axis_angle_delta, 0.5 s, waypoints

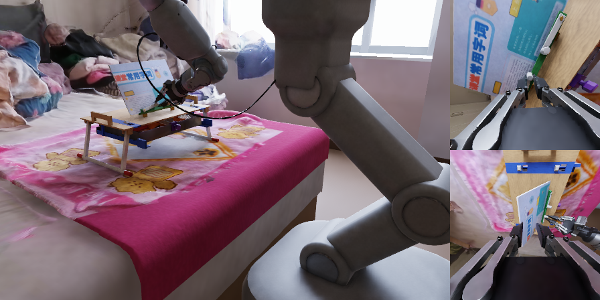R 611 -9 392, 10 40 -91, -99 -3 -13, 30. L 524 117 198, 87 2 -49, -43 -45 -78, 13. Camera -461 948 466, 59 -73 -33, -78 -63 0

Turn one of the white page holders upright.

right rotation: -0.42 0.69 0.59 0.1; gripper: 3.1
left position: 1.5 1.5 2.8; rotation: -0.87 -0.03 0.49 19.5; gripper: 1.2
